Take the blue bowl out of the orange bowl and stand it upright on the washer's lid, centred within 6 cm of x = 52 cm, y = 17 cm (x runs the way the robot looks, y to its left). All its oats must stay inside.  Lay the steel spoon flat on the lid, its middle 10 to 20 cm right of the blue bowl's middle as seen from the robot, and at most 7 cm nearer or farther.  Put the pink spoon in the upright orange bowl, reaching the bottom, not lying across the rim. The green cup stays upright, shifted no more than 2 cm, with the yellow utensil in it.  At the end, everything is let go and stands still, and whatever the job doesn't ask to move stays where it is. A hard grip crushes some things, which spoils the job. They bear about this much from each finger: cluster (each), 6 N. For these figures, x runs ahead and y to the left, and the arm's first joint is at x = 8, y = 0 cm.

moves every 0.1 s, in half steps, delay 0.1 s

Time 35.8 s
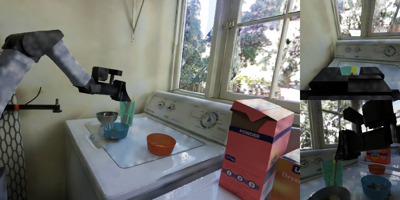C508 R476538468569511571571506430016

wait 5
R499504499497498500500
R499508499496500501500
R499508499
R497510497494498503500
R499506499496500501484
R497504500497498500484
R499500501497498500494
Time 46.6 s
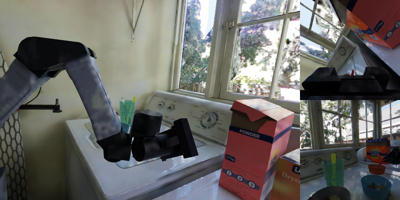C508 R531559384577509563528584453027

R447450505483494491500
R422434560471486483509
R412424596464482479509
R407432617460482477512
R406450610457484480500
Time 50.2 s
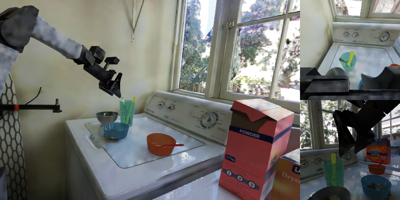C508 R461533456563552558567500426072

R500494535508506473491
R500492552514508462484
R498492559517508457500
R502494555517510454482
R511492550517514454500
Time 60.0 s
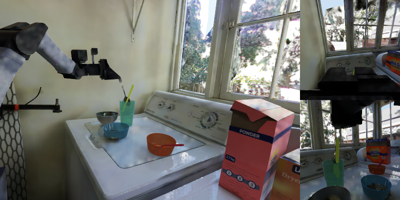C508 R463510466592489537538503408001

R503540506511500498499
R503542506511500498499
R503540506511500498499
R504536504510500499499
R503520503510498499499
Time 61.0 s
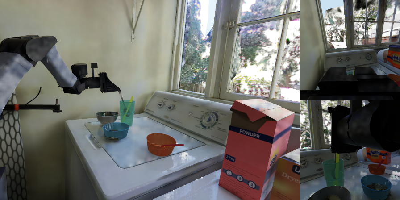C508 R463524467592488537538505408001

R503492503
R503494503
R503494503
R503494503
R501492501
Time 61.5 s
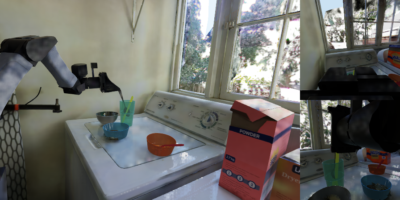C508 R463524467592487537538506408001

R501492501
R501492501
R501492501
R503494500
R501494501
R501494501
R501494501
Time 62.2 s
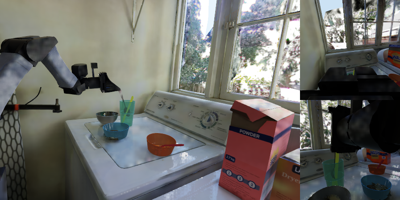C508 R463524467592487537538507408001

R500496500
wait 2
R500506500
R500512500
R500512500
R499520501
R499526501
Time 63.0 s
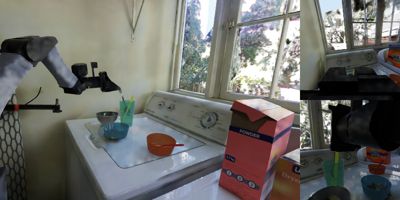C508 R463523467592486537538508408001

R499526501
R496528501
R494528503
R493528501
R491530503
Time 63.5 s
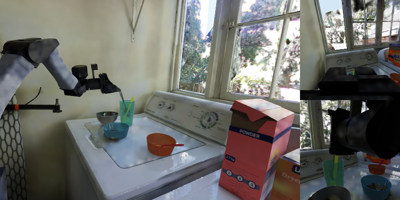C508 R464526468592486536538509408001

R490530504
R490528501
R491534503
R491538503493502501499
R490538501493502501499
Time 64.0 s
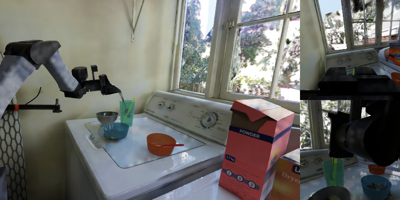C508 R464527468592484536538511408001

R492536500491502503499
R492536500489502502499
R492536500487502504499
R493536498487502504499
R493536498487502504499
R493534498487502504499
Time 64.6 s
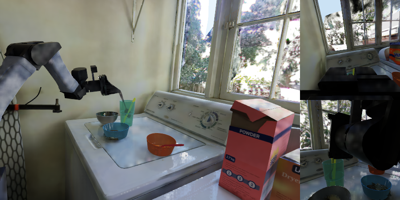C508 R463527468592483536538512408001

R496532498489502502499
R499530496489502502499
R502528496489502502499
R504526496489502502499
R504526496490502501499
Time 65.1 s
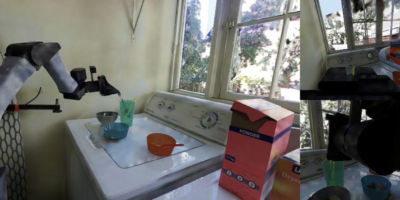C508 R462528469592484537539512409001

R500500500500500500499
R500500500
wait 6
R501496499
R501496499
R501496499
R501496499
R501494499
R501494499
R501494499
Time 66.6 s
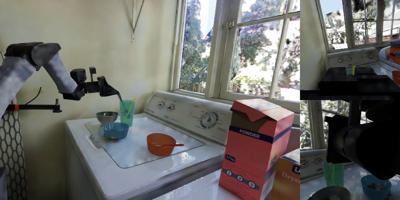C508 R461529469592485537539510408001

R501492499
R501492499
R504492502500500503499
R508490503500500506499
R511488506497500508499
R514486506494500511499
R512468510501500510499
R508452514505498509499
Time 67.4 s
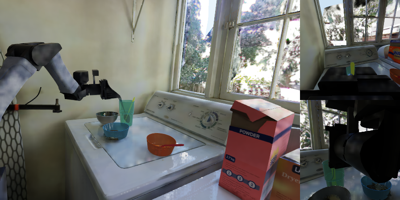C508 R464535468593492537537505407001

R504438519511498509499
R504434519511496509499
R504434516510496510499
R505434514508496509499
R507436513508496509499
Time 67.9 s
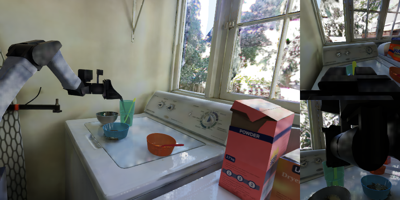C508 R466536470593500536536504407001

R507436513508496509499
R507436513508496509499
R505438514507496510499
R505438514507494510499
R505438514508494509499
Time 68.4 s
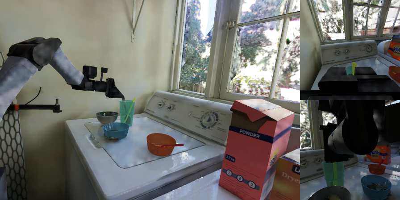C508 R468535471594507534534504406001

R504440516508494509499
R502440517508494509499
R504440519510494510499
R504444521510494510499
R504448521510494510499
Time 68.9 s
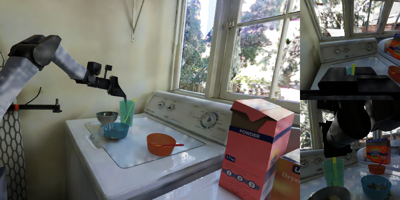C508 R471533472593515534534502406001

R504456521508494509499
R501466521507494507499
R496474520507494504499
R492476518508494503499
R491470519511494500499
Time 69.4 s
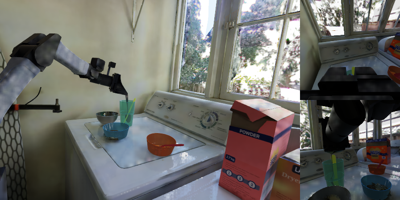C508 R473532472592520533534502406001

R492464521513494499499
R492460521514494498499
R494462520513496499499
R494468514511496498499
R497478508507498499499
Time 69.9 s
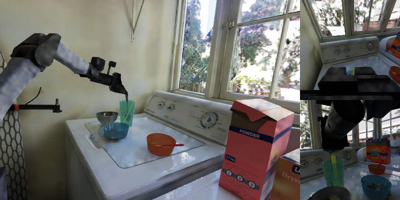C508 R473529474591520535535505406001

R497492503
R499492501
R500494500
R500494500
R500494500
R500492500
R501494499
R501494499
R500494500
R500494500
R500494500
R501494499
R501496499
R501496499
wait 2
R497480497
R493464496
R492442488504500499499
R488430478506500500499
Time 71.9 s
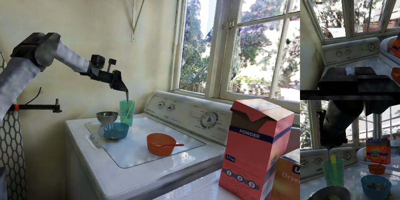C508 R473526475591518536536508407001

R486410456516498499499
R485388440527498500499
R485382429533496500499
R488386432538496500499
R495418447533496500499
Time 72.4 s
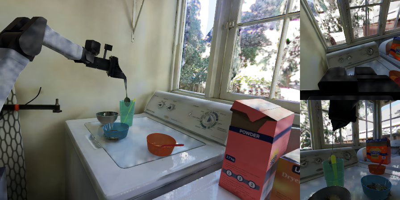C508 R470506467591512539537520409001

R500450459525496501499
R502486476513496502499
R499510487504496504499
R497520494
R499520496
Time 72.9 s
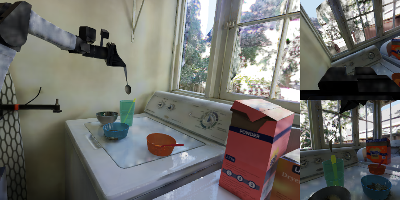C508 R470493460591504541537535414001

R499518493
R499518493
R499518493
R500514494
R500508494
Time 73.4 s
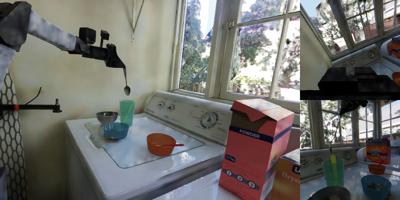C508 R469495460591505542538535414001

R500502494
hold
hold
R500504500
R501506501
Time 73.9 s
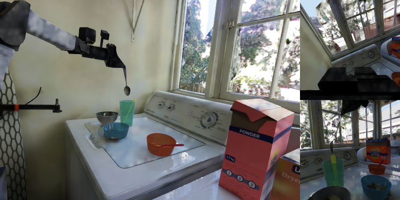C508 R469495459591505542538535414001

R501506501
R501506501
R501504501
R501504501
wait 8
R509496478506502503499
R520490454510504507499
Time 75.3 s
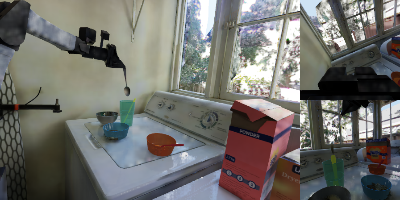C508 R470495459591506542538534414001

R536480409518508513499
R543460376526510519499
R545458357537512523499
R542470357544512527499
R534520372544512533499
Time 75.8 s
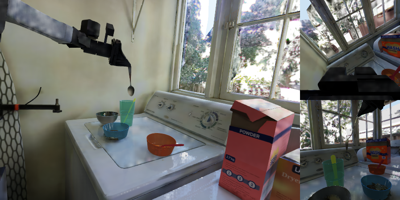C508 R478494442593511536528545415001

R531566389543510537499
R524606409542508540499
R521620417544506541499
R517614424548508537499
R515594428554510532499
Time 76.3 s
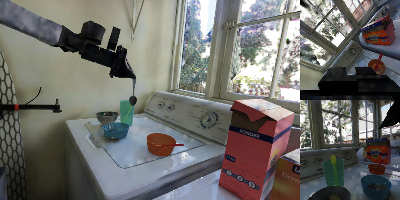C508 R488506413593524527504567426001

R515580434560512526499
R518572437561512525499
R516576438562512522499
R515578442560512523499
R510578455557510520499
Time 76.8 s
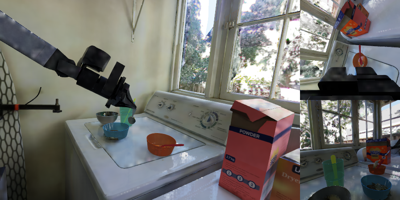C508 R492536391588543522472583451001

R510576466553508519499
R508576485548506516499
R503574494542506513499
R500568506538504508499
R501562510534506504499
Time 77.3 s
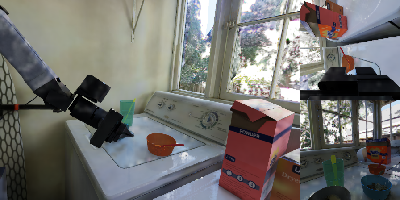C508 R492557381581552525453585476001

R504548513528504501499
R508536514523504498499
R511522517517502492499
R511520517512502489499
R505516514507500490499
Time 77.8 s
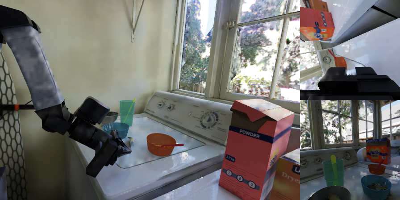C508 R491570382579554529447584488001

R504510510504500493499
R504500510503500494499
R503498509503500494499
R500500508
R498502507
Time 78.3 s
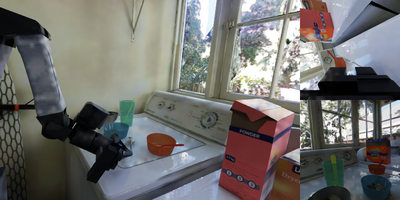C508 R492572383581551530449585491001

R498504507
R497506506
R497506506
R497504503
hold
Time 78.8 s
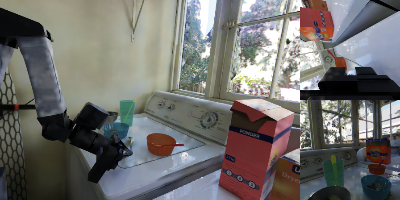C508 R492572384581550531450586491001

hold
hold
R499502499497500500525
R499502499497500500525
R499502499497500500521
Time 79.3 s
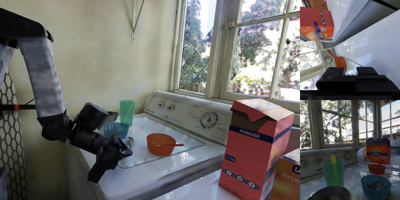C508 R492572384581550531450586491015

hold
hold
hold
hold
hold
hold
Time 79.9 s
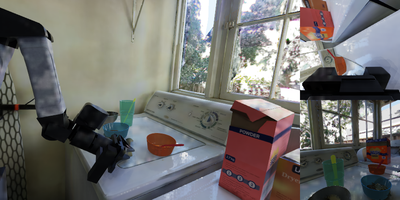C508 R492572384581550530450586491026

hold
R492492483
R484486465
R480462461496494496500
R486438461492488491500
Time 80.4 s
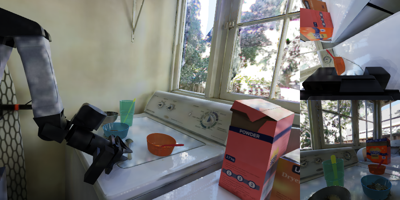C508 R490572381581551529449586490026

R491416481479474484500
R489414497468464483500
R481426509454454483506
R477434513446448480506
R467450512438446478511
